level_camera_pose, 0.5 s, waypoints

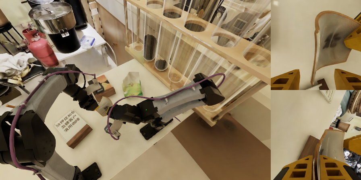R -135 603 270, -77 52 36, -55 -84 3, 4. L -208 573 303, 43 90 0, 54 -26 -80, 39. Camera 705, 0 83 56, 100 0 0
R466651317423552536445416503004 L448643326543590500554474420039

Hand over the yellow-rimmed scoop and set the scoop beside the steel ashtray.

R466651317423552536445416503000 L452645328545589507553479418038
